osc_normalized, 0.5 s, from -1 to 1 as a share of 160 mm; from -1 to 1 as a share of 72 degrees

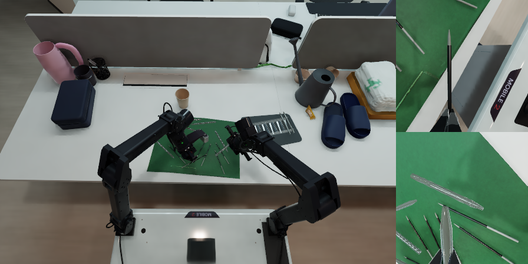R 324 -129 98, 37 30 -88, -68 -56 -48, 8. L 245 34 114, -30 -39 -87, -76 -46 47, 2. Camera -102 11 958, 49 0 -87, 0 -100 0

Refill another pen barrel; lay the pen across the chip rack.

[-0.055, 0.006, 0.009, 0.083, -0.171, -0.133, 1.00, 0.039, -0.063, -0.001, 0.000, 0.000, 0.000, 1.00]
